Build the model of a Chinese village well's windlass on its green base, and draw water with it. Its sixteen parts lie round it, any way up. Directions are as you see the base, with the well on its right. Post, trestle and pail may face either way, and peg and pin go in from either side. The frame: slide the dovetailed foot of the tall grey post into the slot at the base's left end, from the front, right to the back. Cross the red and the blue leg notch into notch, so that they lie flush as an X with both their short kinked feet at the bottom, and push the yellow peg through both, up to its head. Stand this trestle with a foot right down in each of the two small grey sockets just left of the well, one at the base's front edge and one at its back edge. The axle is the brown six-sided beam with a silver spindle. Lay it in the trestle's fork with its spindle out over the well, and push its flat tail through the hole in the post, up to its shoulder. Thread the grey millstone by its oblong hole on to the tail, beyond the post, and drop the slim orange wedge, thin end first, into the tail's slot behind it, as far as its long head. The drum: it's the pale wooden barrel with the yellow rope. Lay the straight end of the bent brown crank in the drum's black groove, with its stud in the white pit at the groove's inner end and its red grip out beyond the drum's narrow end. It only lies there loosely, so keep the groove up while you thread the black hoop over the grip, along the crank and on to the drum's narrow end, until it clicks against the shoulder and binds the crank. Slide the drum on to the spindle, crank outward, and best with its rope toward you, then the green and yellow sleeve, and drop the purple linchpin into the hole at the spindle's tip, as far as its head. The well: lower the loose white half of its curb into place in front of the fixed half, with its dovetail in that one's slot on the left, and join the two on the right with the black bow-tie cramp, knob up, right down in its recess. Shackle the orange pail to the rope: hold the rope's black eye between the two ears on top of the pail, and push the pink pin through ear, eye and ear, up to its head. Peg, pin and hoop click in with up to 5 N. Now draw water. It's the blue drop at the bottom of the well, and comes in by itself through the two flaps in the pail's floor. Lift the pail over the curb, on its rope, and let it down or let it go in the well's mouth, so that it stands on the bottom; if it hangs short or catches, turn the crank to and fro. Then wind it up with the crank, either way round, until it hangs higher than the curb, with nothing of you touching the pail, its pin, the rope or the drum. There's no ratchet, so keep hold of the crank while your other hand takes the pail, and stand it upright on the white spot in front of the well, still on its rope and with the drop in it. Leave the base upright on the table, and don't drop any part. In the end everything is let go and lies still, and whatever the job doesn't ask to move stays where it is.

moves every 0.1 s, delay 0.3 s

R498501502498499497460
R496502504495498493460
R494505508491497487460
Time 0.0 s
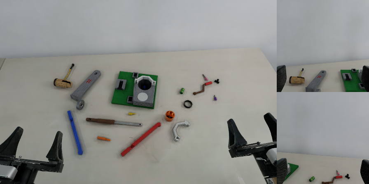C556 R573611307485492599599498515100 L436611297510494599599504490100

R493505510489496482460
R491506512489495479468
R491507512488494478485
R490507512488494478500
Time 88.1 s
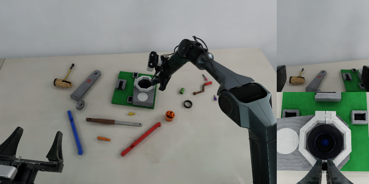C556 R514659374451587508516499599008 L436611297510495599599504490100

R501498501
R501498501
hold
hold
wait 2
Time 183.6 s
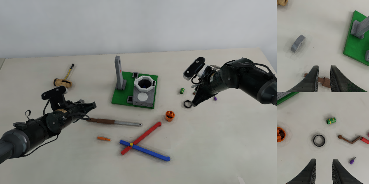C556 R553637347492590542568474569023 L446646336510573568594471518018

R483507496496489494500 L471470510506498507500
R483508496496488494500 L471469508506498507500
R480509495496487493500 L468467506506498508500
R477509494495485493500 L464464506506497509500
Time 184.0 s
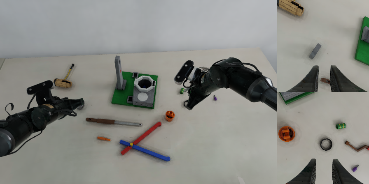C556 R546640346492592537556473579023 L434641337503575566596478520018

R474511491495483491500 L461462504506497511500
R472512490494480490500 L460463502505497511500
R478510491495484492500 L470468502505498508500
R477510489495483492500 L473469501505498508500
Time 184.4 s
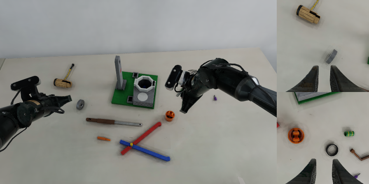C556 R539642344492594533542473587023 L424636336496576565596486523018

R473511488495481491500 L471469499504498509500
R469513485494478489500 L469468498504497510500
R468515483494477488500 L470468497504497510500
R469515481494477488500 L473470497505497510500
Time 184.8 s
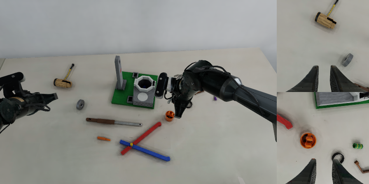C556 R531645341494596528522474594023 L414631333488577563596492528018

R470515480495477488500 L476472497505497509500
R471514478495476488500 L484476501506498507500
R471514478495476488500 L491479504506499504500
R472514477495477488500 L496481507507500503500
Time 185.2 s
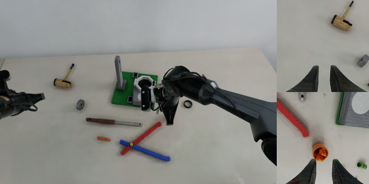C556 R521649336498597523497477597023 L406627330480578560595500531018

R474515475495477488500 L498481507507501503500
R475517474495477487500 L498481508507501502500
R476518474495477487500 L498481508507501503500
R485513482497484490500 L498485507506501503500
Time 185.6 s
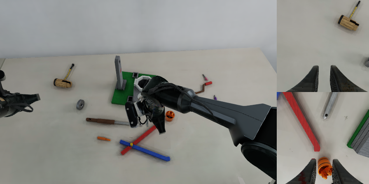C556 R511654328503598520470482594023 L404626328477578558594503533018

R490515485497487492500 L499490505505501502500
R492516487497489492500 L500494503503501501500
R492517488497489492500 L500497502
R493514489498491493500
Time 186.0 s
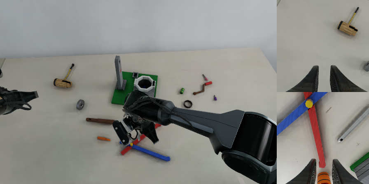C556 R503659321509598518448490585023 L403622330476575562594503533018

R496513492499494495500
R499512495499496496500
R500511497499497496500
R500512497499497497500
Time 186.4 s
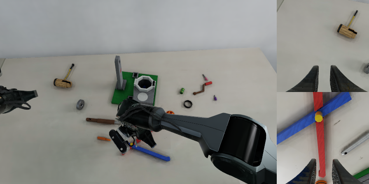C556 R501664317513598517440494579023 L403621330476574563595504532018

R499512496499497497500
R499511496499497497500
R499511496499497497500
R500509497499498498500
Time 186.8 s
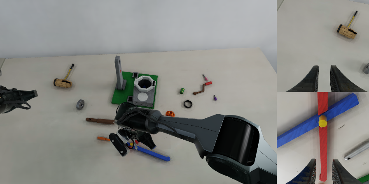C556 R501666317515597517438496578023 L403621330476574563595503532018

R501506498
R501504497
R502504497499498498500
R503504497499498497500
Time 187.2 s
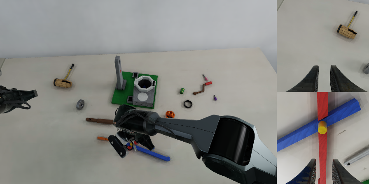C556 R500669316515597517437496577023 L403621330476573563595503532018

R503504497499498497500
R503504497
R502502497
R502501498
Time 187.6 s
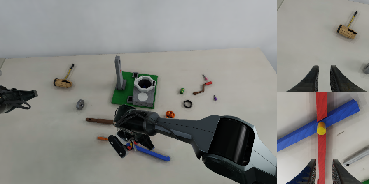C556 R500669317515597517436496577023 L403621330476573563595503532018

R502500499
hold
hold
hold
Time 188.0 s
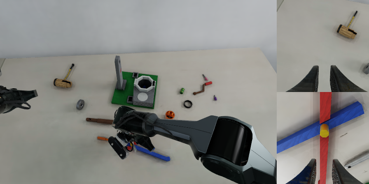C556 R500670316516597517435498576023 L403621330476573563595503532018

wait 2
R501506502
R502511503
R502513503
R501511502
R500509503
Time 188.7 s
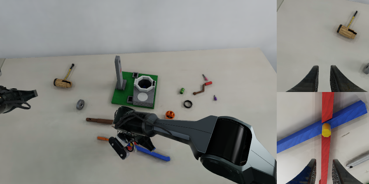C556 R501670316518597517435499576023 L403621330476573563595503532018

R500509504
R501510505
R501510505501502502500
R501509504501502502500
